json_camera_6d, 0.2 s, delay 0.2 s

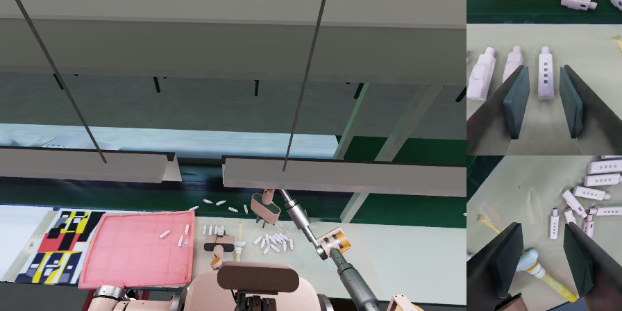R 140 335 1237, -6 74 67, 73 49 -47, 32. L -61 403 1291, 2 -11 99, 100 2 -2, 24. Camera 1242, 1 -69 -72
{"right": {"position": [0.140, 0.335, 1.237], "rotation": [0.680, -0.461, 0.571, 0.731, 0.492, -0.474], "gripper": 0.032}, "left": {"position": [-0.061, 0.403, 1.291], "rotation": [0.022, -0.994, -0.108, 0.999, 0.024, -0.022], "gripper": 0.024}}

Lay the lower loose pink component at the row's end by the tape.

{"right": {"position": [0.140, 0.335, 1.237], "rotation": [0.680, -0.461, 0.570, 0.730, 0.492, -0.474], "gripper": 0.033}, "left": {"position": [-0.024, 0.395, 1.265], "rotation": [0.128, -0.985, -0.118, 0.980, 0.144, -0.140], "gripper": 0.021}}
